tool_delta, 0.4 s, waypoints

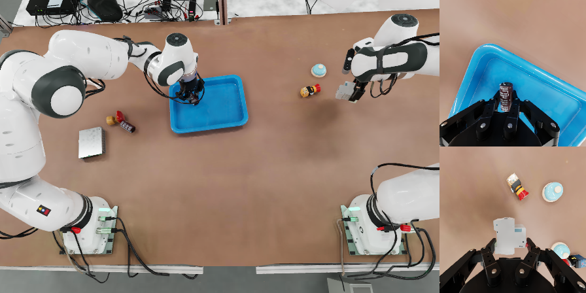R 489 923 610, 0 100 0, 34 0 94, 77. L -177 1003 655, 0 100 0, 83 0 56, 33. Camera 1029, -5 92 38, 100 6 0

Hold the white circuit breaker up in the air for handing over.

R500500500500500500460 L501504504499500500467
